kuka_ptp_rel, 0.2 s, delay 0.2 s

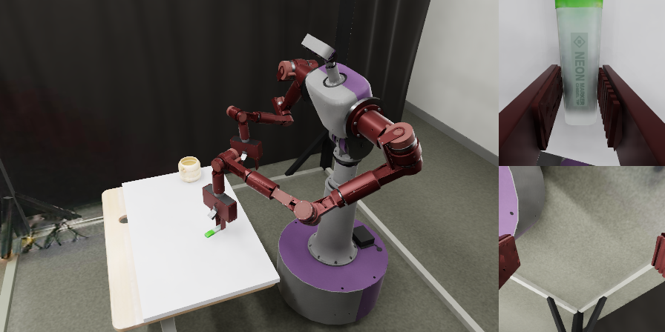R joints 118 -56 -93 -114 39 120 -23, 305 -408 -8, -13 -1 -99, 63 -77 -8, 86. L joints 7 101 -26 -59 -48 98 -82, 601 38 53, 0 -1 -100, 37 -93 1, 23. Camera 916 1187 1155, -30 -77 -56, -93 36 0

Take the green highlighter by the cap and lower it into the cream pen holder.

R: PTP_REL {A1 5.40, A2 -3.94, A3 -0.48, A4 0.05, A5 0.05, A6 0.64, A7 5.54}
R: GRIP(65.7)
L: PTP_REL {A1 -0.59, A2 -4.71, A3 -1.55, A4 -6.53, A5 -3.44, A6 -2.04, A7 12.66}
L: GRIP(11.2)
